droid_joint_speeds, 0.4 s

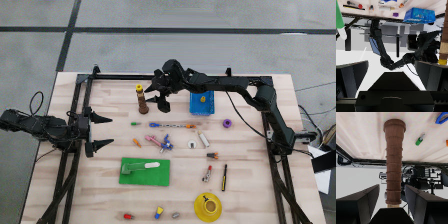R joints -26 130 95 0 -28 -19, 197 121 130, -10 87 -49, -99 -13 -2, 42. L joints -18 0 13 -26 -27 -10, 13 249 196, 17 -96 -20, 98 19 -7, 79. Camera -296 25 1045, 42 0 -91, 1 -100 0

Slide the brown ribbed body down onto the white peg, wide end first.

[0.16, 0.04, -0.10, 0.25, 0.42, 0.30, 0.46, 0.00, 0.00, 0.00, 0.00, 0.00, 0.00, 0.00]
